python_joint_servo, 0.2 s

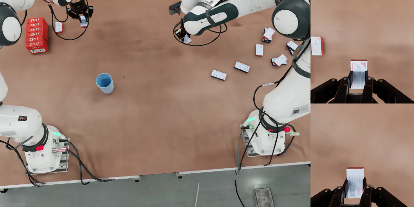R joints 12 22 23 -122 -13 142 19, 471 -200 96, 2 0 -100, 42 -91 0, 35. L joints -10 29 -11 -105 11 132 -29, 612 331 111, 1 4 -100, 6 -100 -4, 30. Camera -277 4 1184, 34 -2 -94, -8 -100 -1
right.servo_j([0.203, 0.379, 0.395, -2.126, -0.232, 2.480, 0.333])
right.gripper.move(0.035)
left.servo_j([-0.170, 0.506, -0.186, -1.836, 0.188, 2.311, -0.510])
left.gripper.move(0.030)

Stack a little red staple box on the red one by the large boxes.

right.servo_j([0.283, 0.482, 0.370, -1.991, -0.249, 2.424, 0.470])
right.gripper.move(0.000)
left.servo_j([-0.088, 0.487, -0.193, -1.880, 0.137, 2.339, -0.388])
left.gripper.move(0.000)
